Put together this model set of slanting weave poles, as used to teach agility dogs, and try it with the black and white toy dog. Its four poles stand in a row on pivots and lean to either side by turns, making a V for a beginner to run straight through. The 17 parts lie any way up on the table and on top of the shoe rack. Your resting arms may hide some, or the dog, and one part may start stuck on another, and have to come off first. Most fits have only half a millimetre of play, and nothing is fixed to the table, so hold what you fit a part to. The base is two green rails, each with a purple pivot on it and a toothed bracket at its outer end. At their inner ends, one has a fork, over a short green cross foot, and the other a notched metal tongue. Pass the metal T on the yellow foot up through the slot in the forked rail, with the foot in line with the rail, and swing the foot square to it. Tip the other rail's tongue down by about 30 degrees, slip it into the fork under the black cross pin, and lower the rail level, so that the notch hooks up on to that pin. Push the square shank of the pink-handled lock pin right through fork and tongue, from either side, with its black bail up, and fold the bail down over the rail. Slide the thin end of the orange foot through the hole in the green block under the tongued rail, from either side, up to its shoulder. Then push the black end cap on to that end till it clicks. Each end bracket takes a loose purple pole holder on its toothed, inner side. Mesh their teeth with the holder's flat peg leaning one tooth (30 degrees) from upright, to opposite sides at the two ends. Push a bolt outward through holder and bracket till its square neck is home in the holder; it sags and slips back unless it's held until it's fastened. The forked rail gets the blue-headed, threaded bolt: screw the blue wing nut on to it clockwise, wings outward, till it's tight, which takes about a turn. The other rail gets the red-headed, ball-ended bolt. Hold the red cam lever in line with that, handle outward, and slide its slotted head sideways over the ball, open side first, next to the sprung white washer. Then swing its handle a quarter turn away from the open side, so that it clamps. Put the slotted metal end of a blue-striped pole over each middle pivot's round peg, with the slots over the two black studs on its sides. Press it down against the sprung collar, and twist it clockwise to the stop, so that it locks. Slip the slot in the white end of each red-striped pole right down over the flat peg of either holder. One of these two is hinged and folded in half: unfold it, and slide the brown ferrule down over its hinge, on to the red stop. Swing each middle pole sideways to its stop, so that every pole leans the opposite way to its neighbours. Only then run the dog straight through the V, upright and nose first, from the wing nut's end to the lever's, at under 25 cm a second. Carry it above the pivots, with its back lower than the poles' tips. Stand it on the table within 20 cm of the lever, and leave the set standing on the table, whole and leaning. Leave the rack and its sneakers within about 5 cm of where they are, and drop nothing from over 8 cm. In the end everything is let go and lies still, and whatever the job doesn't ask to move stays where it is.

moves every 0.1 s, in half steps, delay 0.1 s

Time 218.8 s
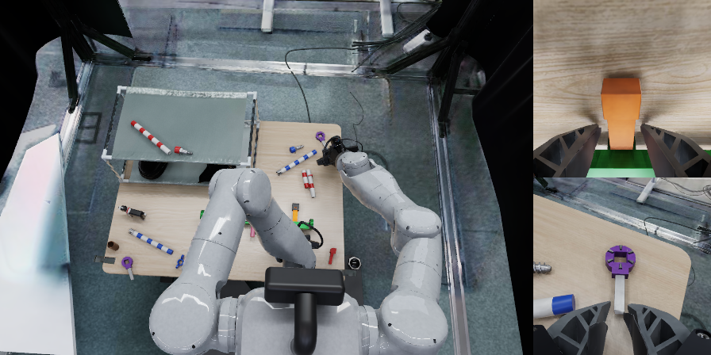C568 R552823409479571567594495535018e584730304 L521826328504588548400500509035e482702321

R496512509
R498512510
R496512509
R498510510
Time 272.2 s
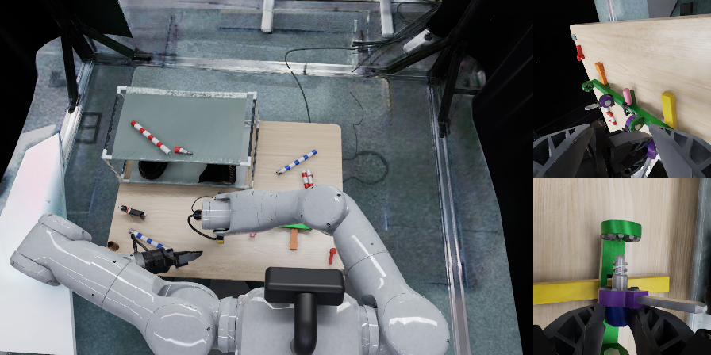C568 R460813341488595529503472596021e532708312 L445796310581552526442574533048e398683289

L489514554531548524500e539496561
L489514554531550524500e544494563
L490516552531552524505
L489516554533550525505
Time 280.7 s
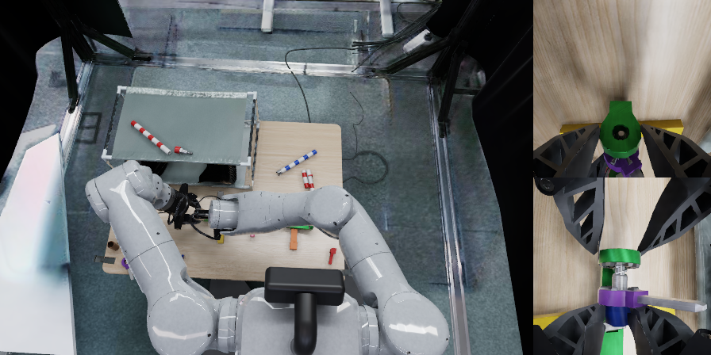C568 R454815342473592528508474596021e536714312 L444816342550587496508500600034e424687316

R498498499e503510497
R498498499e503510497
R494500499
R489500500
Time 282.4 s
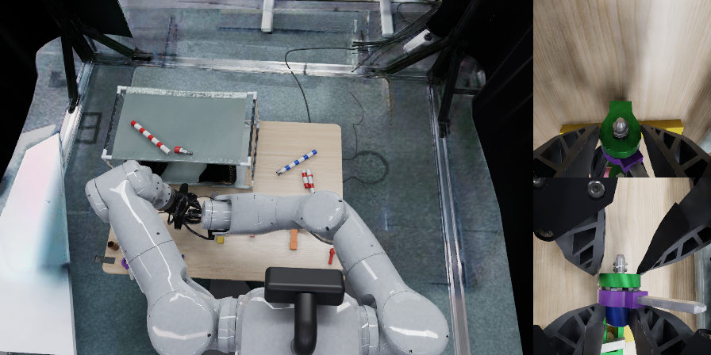C568 R450815342474592528508473596021e532715310 L444816343550587496508500600034e424687316

hold
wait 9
L500500500500500500516
L500500500500500500516
L500500500500500500512
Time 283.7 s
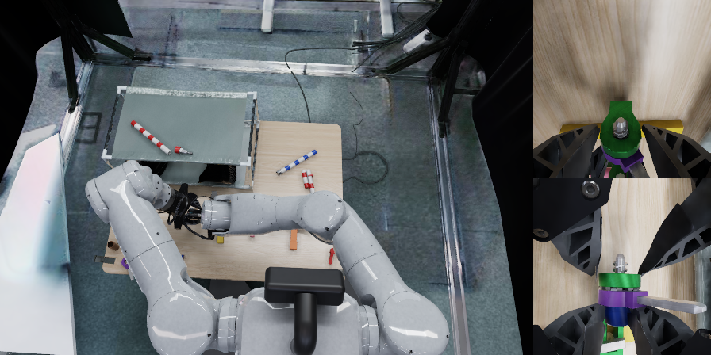C568 R450815342473592529508473596021e532715310 L444816343549587496508500600047e424687316

hold
hold
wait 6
L487476501
L472452503
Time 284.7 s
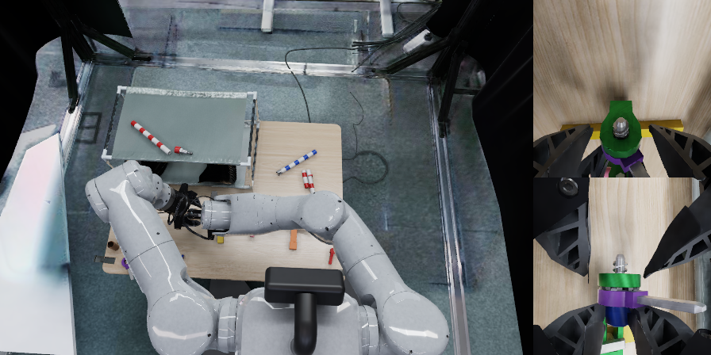C568 R450815342473592529508472596021e532715310 L443815342550587495508501600049e423685315

L462440507
L463440506
L461438505
L461438505e472460468
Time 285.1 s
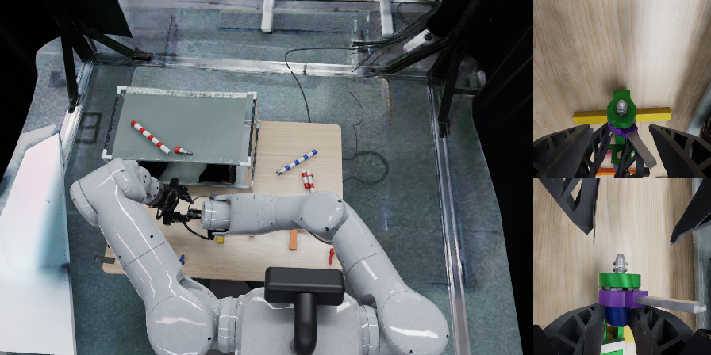C568 R450815342473592529508472596021e532715310 L436803343550587495508501600049e419678311

L460456487500504496500e463478464
L459474469500510491500
L463504451499514488509
L469526447499514488509
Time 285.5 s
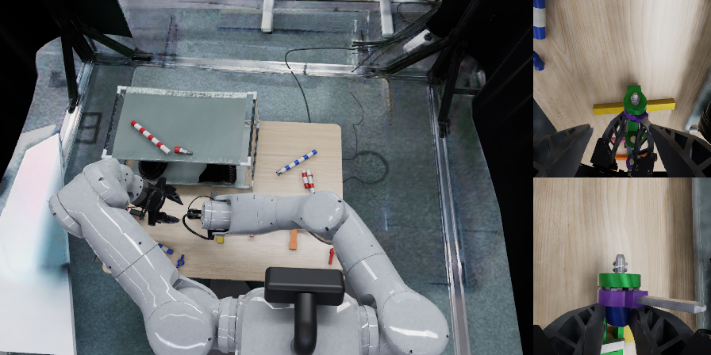C568 R450815342473592529508472596021e532715310 L429797337554584491516500599052e413677305

L474540439496514489505e456552472
L483528460497508492500e458538466
L487524466500508491509
L484528456499514488509
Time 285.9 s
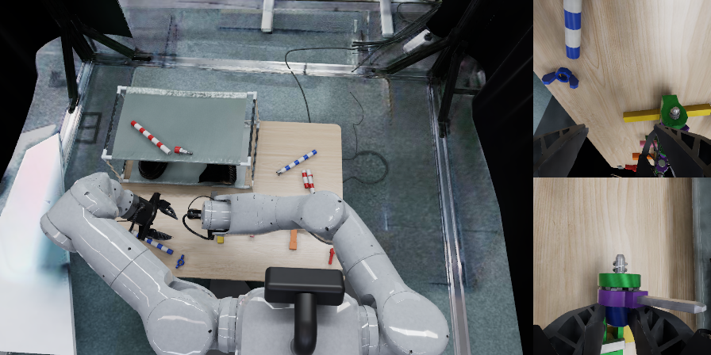C568 R450815342473592529508472596021e532715310 L425803327559579484525501597061e406685300

L476536444497514488505e473556473
L480528461499508493500e471544468
L488522473501506494505
L492518474499508493505
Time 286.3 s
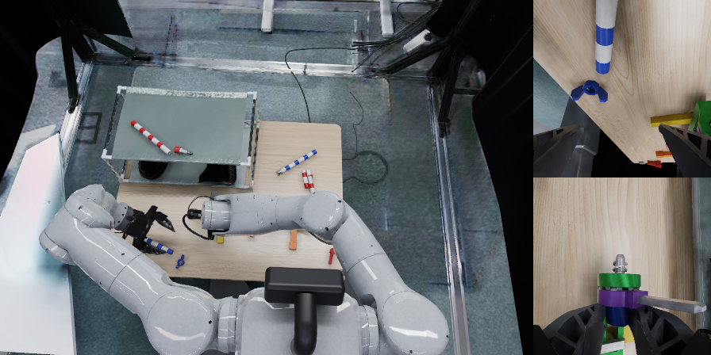C568 R450815342473592529508472596021e532715310 L422808318562575478533501594067e402693296

L489520471498508495500e474542460
L491516481501504494500e472540455
L495512491501502494500
L495510491
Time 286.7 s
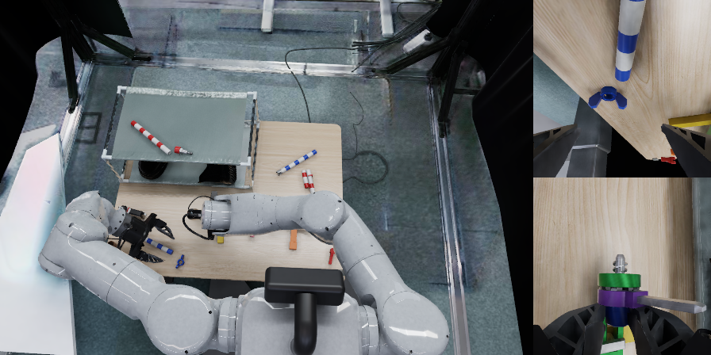C568 R450815342473592529508472596021e532715310 L420812312564572473538501593070e399699290

L495508491501502498500
L495506491
L496506494502502496500
L497506492e492524474
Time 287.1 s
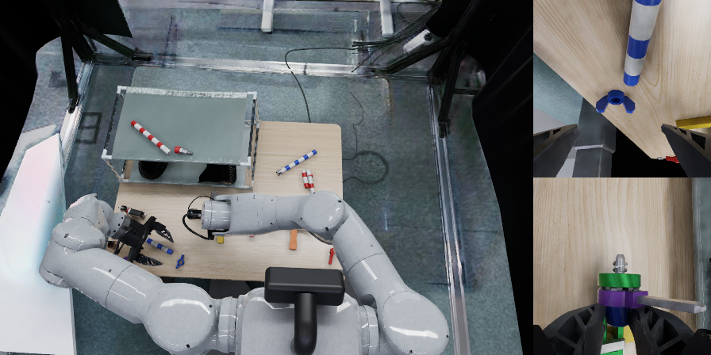C568 R450815342473592529508472596021e532715310 L419813310564571471540501592070e397703286

L497506497
L497504497499500497500
L496502498
hold
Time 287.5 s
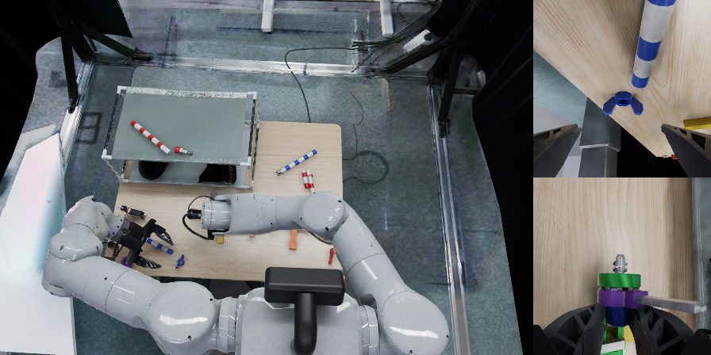C568 R450815342473592529508472596021e532715310 L419814309565570471540501592070e396706283

hold
hold
hold
L511516494501502503500
L522528490
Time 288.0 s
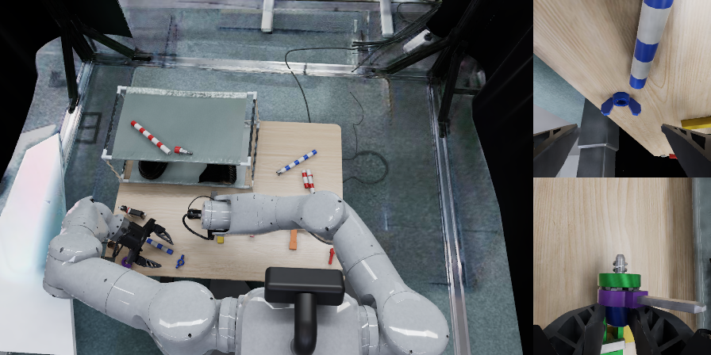C568 R450815342473592529508472596021e532715310 L419815309565571472540500592070e396707283

L530528487499502502500
L524522489
L521518492
L517516492
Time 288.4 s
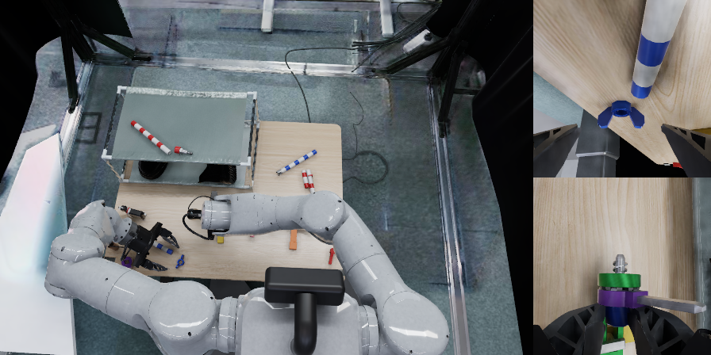C568 R450815342473592529508472596021e532715310 L423820307564571471540500591070e396709283

L514512493e500510491
L511510496e498510490
L510508498
L509510495
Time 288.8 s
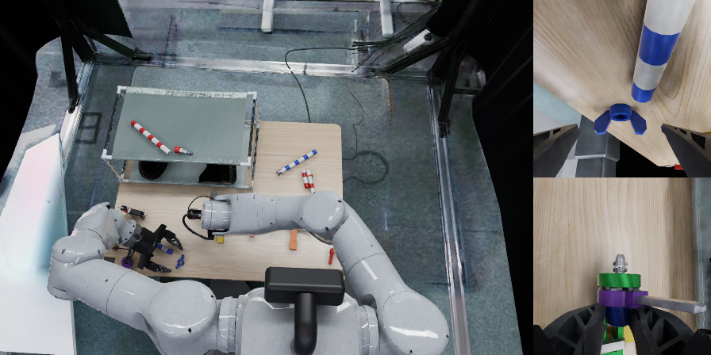C568 R450815342473592529508472596021e532715310 L425822306564571471541501591070e397711282

L511510496
L511508496
L508506497
L504504500
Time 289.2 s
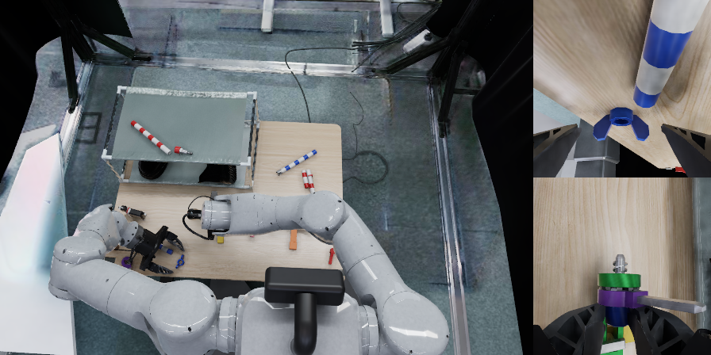C568 R450815342473592529508472596021e532715310 L426823305564571471541501591070e397711282

hold
hold
hold
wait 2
L500500500501500503465
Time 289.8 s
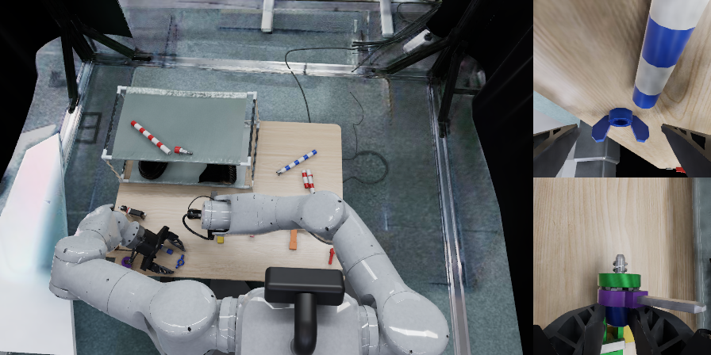C568 R450815342473592529508472596021e532715310 L427824305564571471541501591070e397711282

L500500500501500503465
L502498501501500498478
L502498501501500498489
L500500500500500500489
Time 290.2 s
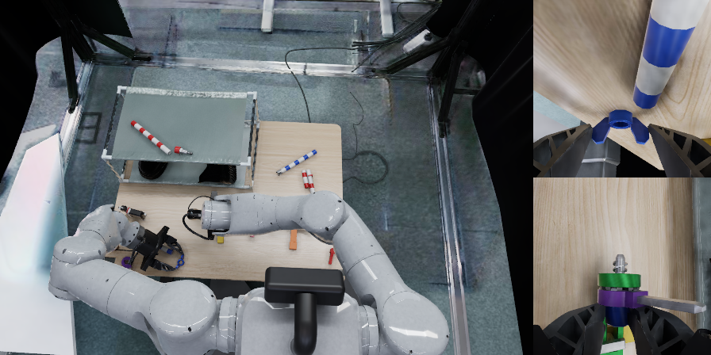C568 R450815342473592529508472596021e532715310 L427824306563572471541500591047e397711282

L500500500500500500489
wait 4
L500482500
L500464500
L502450505
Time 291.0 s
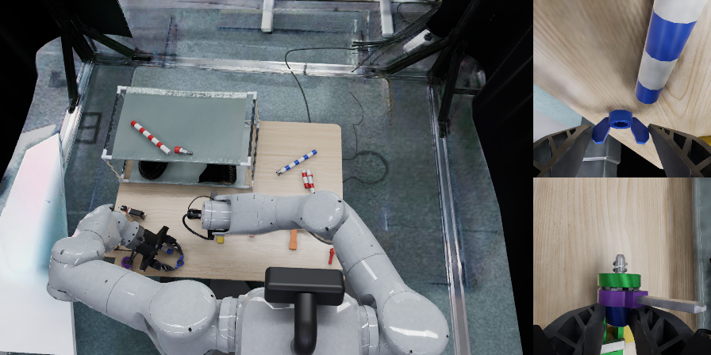C568 R449815342473592529508472596021e532715310 L426821305563572471541501591047e395709280

L507444509502496496490
L508442527504478491490
L506442542504462486490
L504444552503452484490
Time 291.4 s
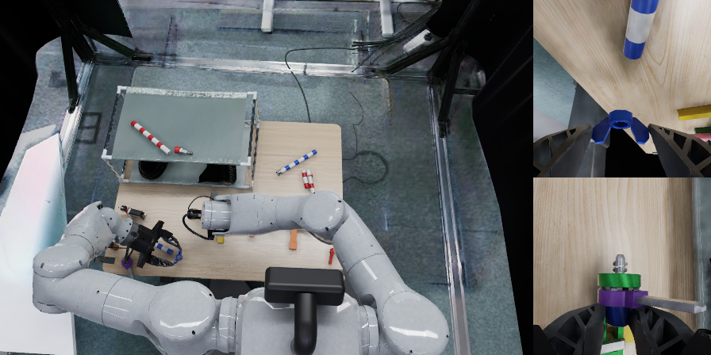C568 R449815342473592529508472596021e532715310 L427809310571568482527498596047e392703274

L504446561504444482490
L503448563504442480490
L504448561504442480490
L502452555502442481490
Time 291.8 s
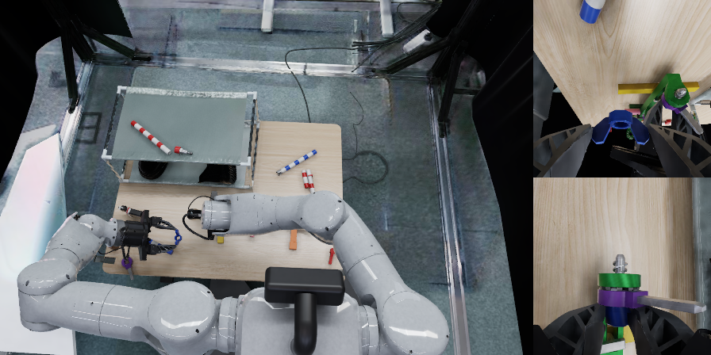C568 R449815342473592529508472596021e532715310 L428798324580558516484494599047e390699265

L500452555500442480490
L495458550499442482490
L493462547499442482490
L488468543495442482490
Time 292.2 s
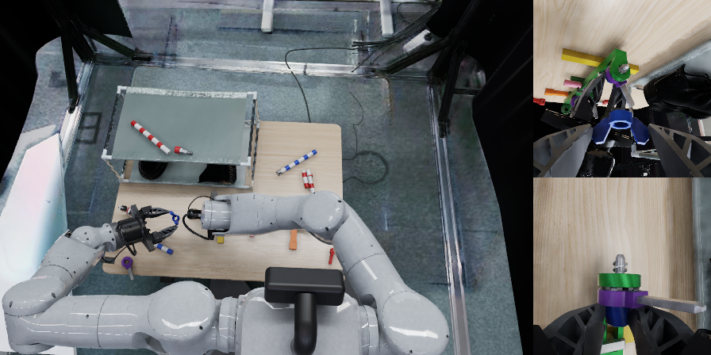C568 R449815342473592529508472596021e532715310 L426789336572547551443498582047e388695256

L483474538493442482490
L478480534492442483490e501474478
L474488530489442484490e500474485
L470494524487444485490
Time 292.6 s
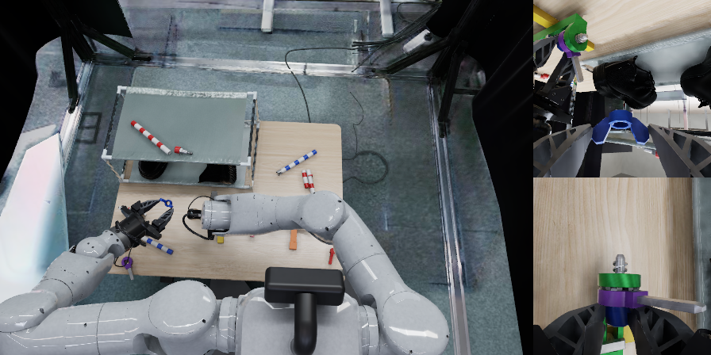C568 R449815342473592529508472596021e532715310 L419785345549544575414510550047e388691250

L466498522485444485490
L465500520482444486490
L467500516482446486490
L470502513481446483490
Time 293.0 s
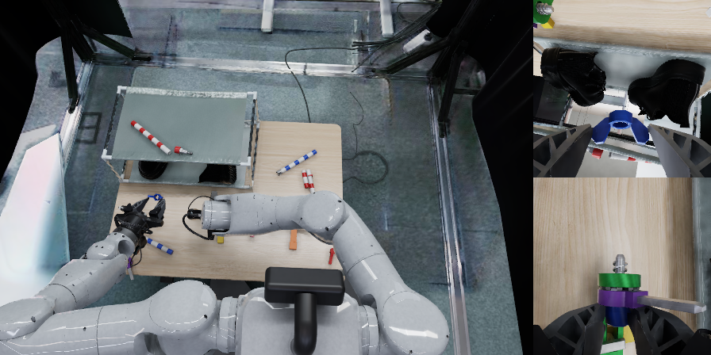C568 R449815342473592529508472596021e532715310 L410786349519551584403523508047e389689247

L471506511479446482490
L474508504477448483490
L478508499475450482490
L483512495473452482490
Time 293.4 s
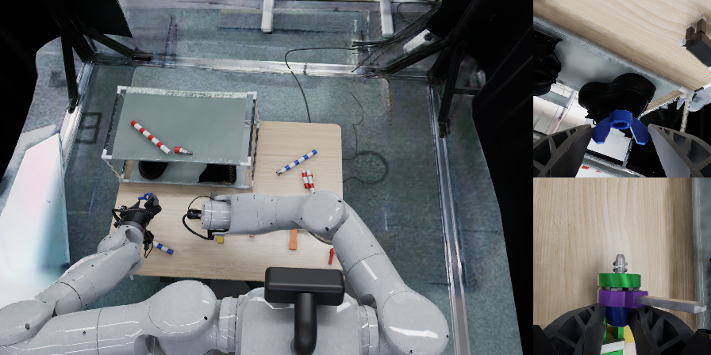C568 R449815342473592529508472596021e532715310 L402789348493565575412532464047e389689247

L486514492471452481490e499504522
L490518487470454478490e498506525
L495520482468458477490
L495520481467458477490
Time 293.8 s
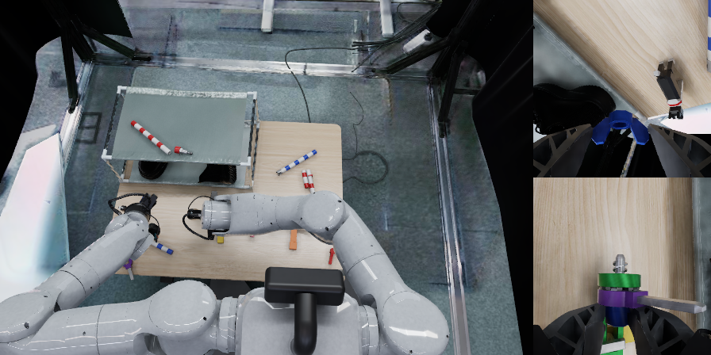C568 R449815342473592529508472596021e532715310 L399794344482583553436531429047e388691251

L499516487467458475490
L508514486466462472490
L511514485465464470490
L520512485465466465490
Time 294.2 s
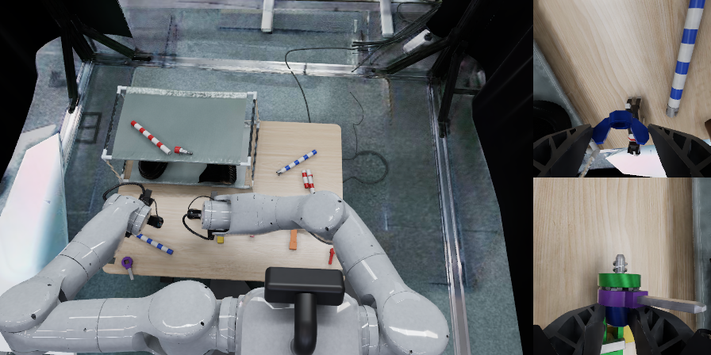C568 R449815342473592529508472596021e532715310 L401798338489597523466518408047e389694258

L526510485466468463490
L532510488467472460490
L537514490468476458490
L535516496471480457490
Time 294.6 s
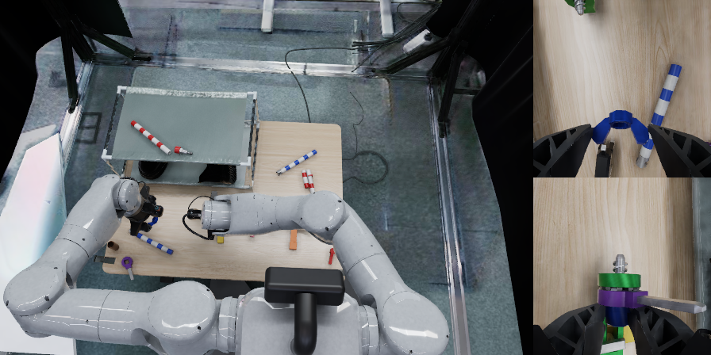C568 R449815342473592529508472596021e532715310 L410801334518598498489500401047e390699267

L535518500475484457490
L531520503482490457490
L533524505483494458490
L535528509485494459490
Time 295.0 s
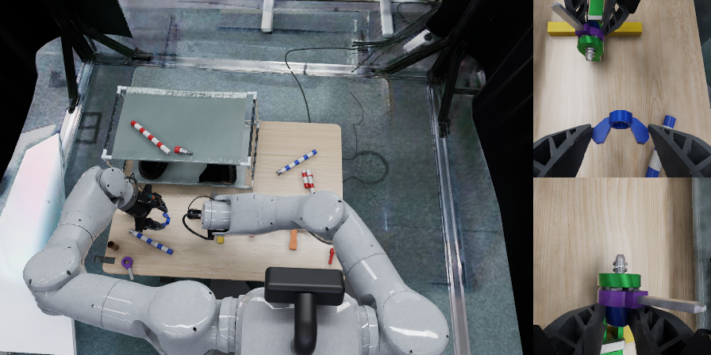C568 R449815342473592529508472596021e532715310 L419804335550586487493488401047e394706277

L537532514487496459490e546574559
L539538521489496469490e553576558
L544544534494494478490
L538538532498498490490
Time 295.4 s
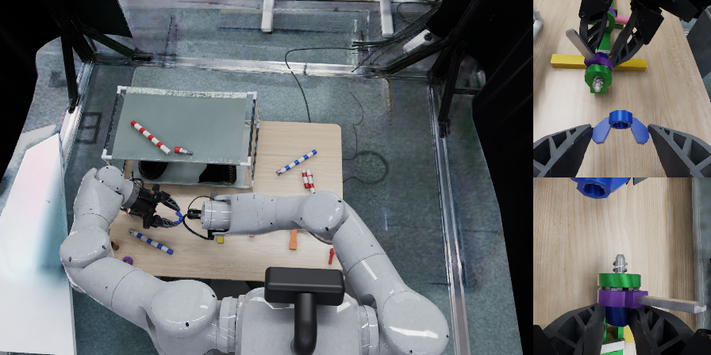C568 R449815342473592529508472596021e532715310 L428810340569570482492483402047e403718288

L529534528
L512516516
L505506504
hold
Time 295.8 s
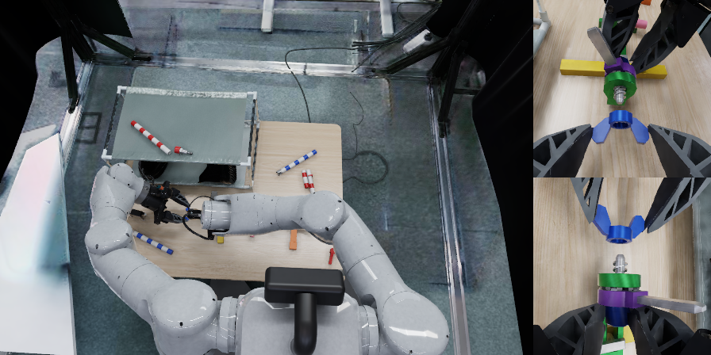C568 R449815342473592529508472596021e532715310 L432815343569570482492483402047e409723294

hold
hold
L504498502
L508498501
L509498500
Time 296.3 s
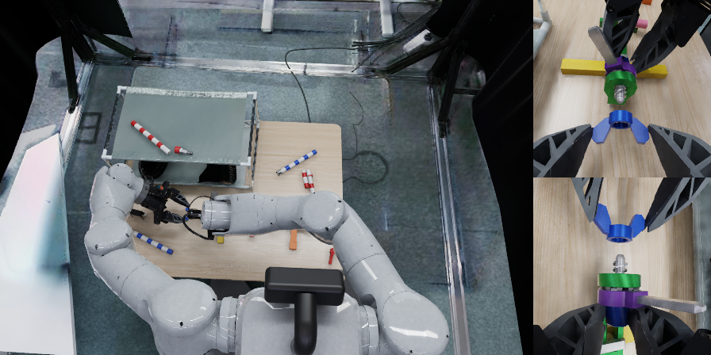C568 R449815342473592529508472596021e532715310 L433815343570570483493483402047e409723294

L509498500
L509498500
L506500501
L503500499
